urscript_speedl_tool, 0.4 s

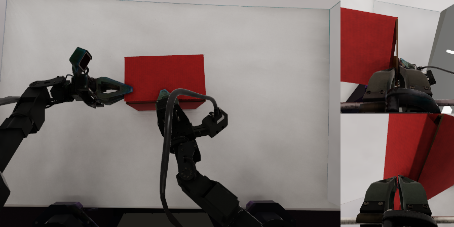R -4 587 80, -22 55 81, 19 83 -52, 0. L -94 605 96, 100 -1 3, -2 -99 15, 3. Camera 854, 1 100 7, 100 -1 0

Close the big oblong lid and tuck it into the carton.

speedl(in_tool([0.001, 0.002, 0.002, 0.00, 0.00, 0.00]), a=5) # right
rq_move(255) # right
speedl(in_tool([-0.001, 0.001, 0.001, 0.00, 0.00, -0.01]), a=5) # left
rq_move(255) # left
